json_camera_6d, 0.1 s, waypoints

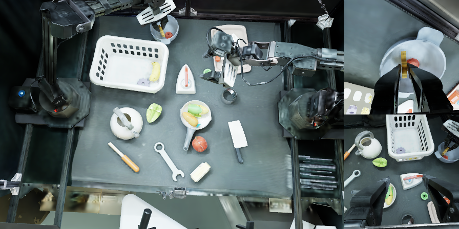R 99 -151 806, -74 1 67, 21 -95 25, 59. L -48 -358 1083, 10 20 97, 89 -46 1, 9. Camera 1003, 0 -26 -97
{"right": {"position": [0.099, -0.151, 0.806], "rotation": [-0.639, -0.325, -0.697, 0.211, -0.946, 0.247], "gripper": 0.059}, "left": {"position": [-0.048, -0.358, 1.083], "rotation": [-0.448, -0.865, 0.226, 0.889, -0.458, 0.007], "gripper": 0.009}}

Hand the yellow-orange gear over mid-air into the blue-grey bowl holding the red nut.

{"right": {"position": [0.099, -0.151, 0.806], "rotation": [-0.639, -0.323, -0.698, 0.209, -0.946, 0.247], "gripper": 0.060}, "left": {"position": [-0.048, -0.358, 1.083], "rotation": [-0.448, -0.865, 0.226, 0.889, -0.458, 0.007], "gripper": 0.022}}
